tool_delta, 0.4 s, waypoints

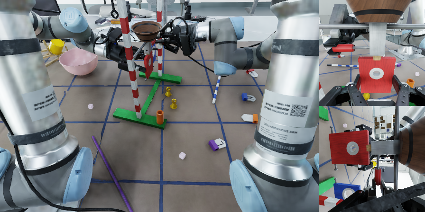R -19 330 682, -92 25 28, -24 -97 8, 14. L -54 401 607, 93 25 -28, -29 0 -96, 72. Camera 579, -1 73 68, 100 2 0

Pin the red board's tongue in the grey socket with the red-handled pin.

R500500500500500500486 L506500498500500500460
